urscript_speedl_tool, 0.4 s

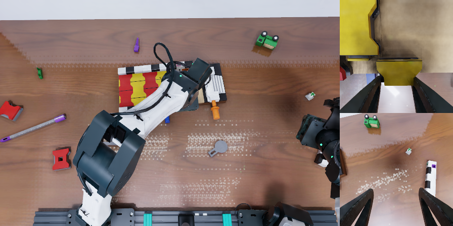R 366 592 193, 22 71 66, 95 0 -31, 62. L 16 742 315, -3 96 27, 99 0 10, 43. Camera 794, -2 93 35, 100 2 0

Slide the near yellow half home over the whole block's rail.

speedl(in_tool([0.000, 0.000, 0.000, 0.00, 0.00, 0.00]), a=5) # right
rq_move(81) # right
speedl(in_tool([0.001, 0.000, 0.003, -0.01, 0.00, 0.00]), a=5) # left
rq_move(255) # left
